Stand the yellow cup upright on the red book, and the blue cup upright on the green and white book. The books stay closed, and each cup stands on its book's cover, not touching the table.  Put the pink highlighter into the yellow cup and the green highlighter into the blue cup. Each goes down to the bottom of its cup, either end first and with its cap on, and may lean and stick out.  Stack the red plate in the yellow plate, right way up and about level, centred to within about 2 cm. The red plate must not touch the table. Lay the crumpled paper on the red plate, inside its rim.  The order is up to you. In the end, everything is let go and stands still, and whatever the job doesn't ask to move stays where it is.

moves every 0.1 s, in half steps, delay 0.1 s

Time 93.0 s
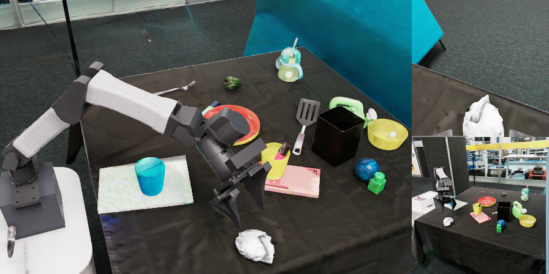C538 R526685404555562444428501431074

R504582495509488520500
R504574495507490517500
R496566500505492518500
R496566497504494516500
R495566496504496516500
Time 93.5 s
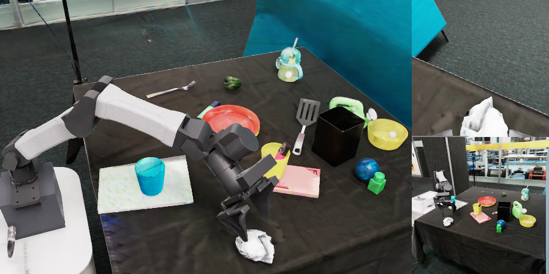C538 R529690403555564447431501428074

R497566495503496514500
R494568494503496514500
R492568493504498516500
R494568494503498514500
R495562496502498512500
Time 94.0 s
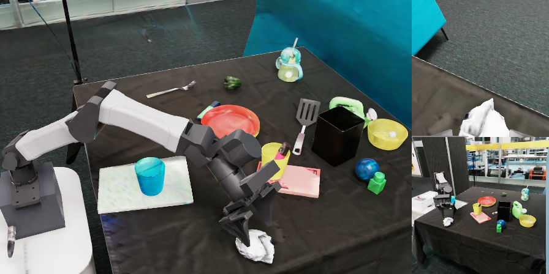C538 R530693401555565448431501428074

R490560499503498514500
R490554499502496512500
R490552499502496512500
R488550500502498512500
R488550500502498512500
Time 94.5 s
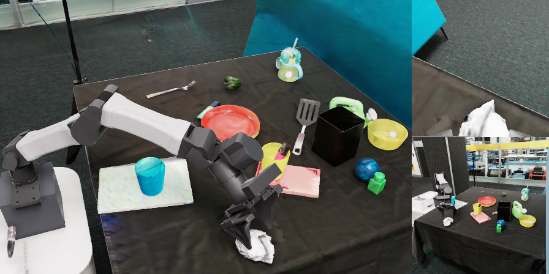C538 R530695401555565448431500427074

R489546501504498511500
R492534502503498510500
R495516503
hold
R501490502
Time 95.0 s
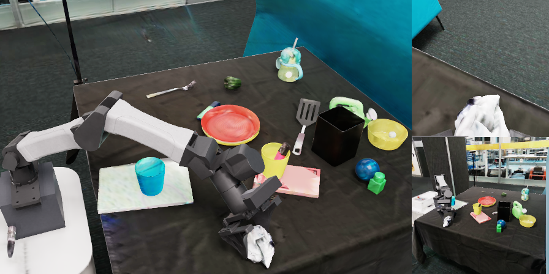C538 R528702401551570449432497427074

R504488500
R504490500
R503490501
R503492501
R500494500
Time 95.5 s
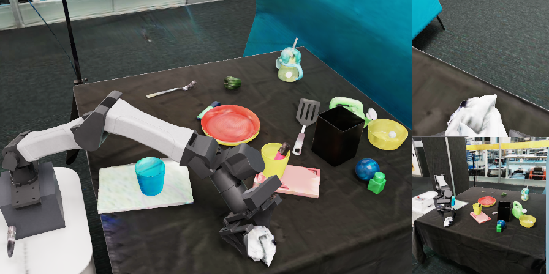C538 R529701401551569450432497427074

R500494500
R500494500
R500496500
R500496500
R500496500
R500496500
R500496500
R500496500
R499496498
R499496498
R500494500
R502490499
R504488498
R504488498
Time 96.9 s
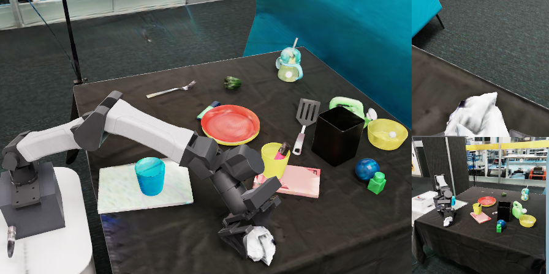C538 R528702401551570450432497427074

R504490498498500496460
R504488498498500496460
R502490499499500498471
R502494499499500498472
R500500500500500500472
